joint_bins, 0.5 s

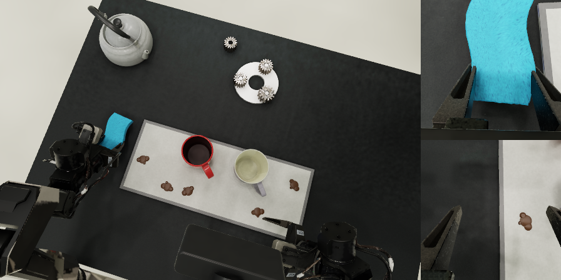R joints 37 69 -46 13 22 -54, 219 -112 138, -1 74 -67, 100 0 -1, 89. L joints 9 84 -17 -53 -14 3, 352 357 44, 74 -5 -67, -6 -100 0, 52. Camera 285 39 810, 19 6 -98, 29 -96 0

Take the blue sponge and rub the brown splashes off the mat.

128 128 128 128 128 128 228 128 121 137 136 79 176 28
